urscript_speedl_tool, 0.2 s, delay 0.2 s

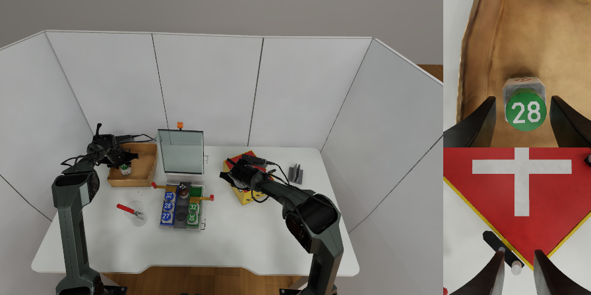R 95 781 487, 11 92 38, 95 1 -30, 25. L -428 868 634, -5 97 24, 98 0 19, 46. Camera 923, 1 76 65, 100 -2 0

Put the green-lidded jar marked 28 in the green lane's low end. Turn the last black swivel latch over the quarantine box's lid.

speedl(in_tool([-0.025, 0.004, 0.057, -0.02, 0.00, -0.01]), a=5) # right
rq_move(191) # right
speedl(in_tool([0.000, 0.000, 0.000, 0.00, 0.00, 0.00]), a=5) # left
rq_move(134) # left
